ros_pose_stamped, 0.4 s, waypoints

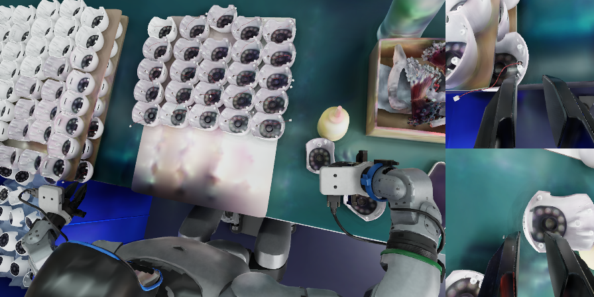R 233 -236 57, 10 59 -80, 97 14 22, 20. L 101 385 64, 77 12 -63, -1 -98 -19, 21. Camera 168 -186 709, 12 29 -95, 17 -95 -27
right_pose: {position: {x: 0.2332, y: -0.2363, z: 0.0570}, orientation: {x: -0.596, y: -0.739, z: -0.273, w: 0.154}}
right_gripper: {position: 0.0203}
left_pose: {position: {x: 0.1008, y: 0.3848, z: 0.0645}, orientation: {x: -0.902, y: 0.045, z: -0.420, w: 0.085}}
left_gripper: {position: 0.0209}

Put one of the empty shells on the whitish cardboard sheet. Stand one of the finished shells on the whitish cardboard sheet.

right_pose: {position: {x: 0.2319, y: -0.2151, z: 0.0313}, orientation: {x: -0.593, y: -0.742, z: -0.274, w: 0.152}}
right_gripper: {position: 0.0199}
left_pose: {position: {x: 0.1416, y: 0.3905, z: 0.0380}, orientation: {x: -0.903, y: 0.042, z: -0.420, w: 0.085}}
left_gripper: {position: 0.0201}
